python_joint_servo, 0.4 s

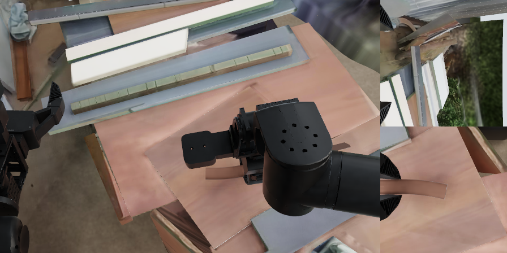R joints -47 -40 81 -111 25 67 72, 373 -152 60, 0 0 -100, 100 5 0, 23. L joints -1 12 -5 -88 9 10 -3, 578 238 113, 95 -13 -28, -14 -99 -1, 94. Camera 138 -13 908, 36 -4 -93, -12 -99 0
right.servo_j([-0.820, -0.691, 1.411, -1.935, 0.429, 1.162, 1.264])
right.gripper.move(0.023)
left.servo_j([-0.021, 0.209, -0.082, -1.537, 0.158, 0.176, -0.056])
left.gripper.move(0.094)

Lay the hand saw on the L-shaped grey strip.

right.servo_j([-0.790, -0.808, 1.402, -2.016, 0.421, 1.062, 1.236])
right.gripper.move(0.000)
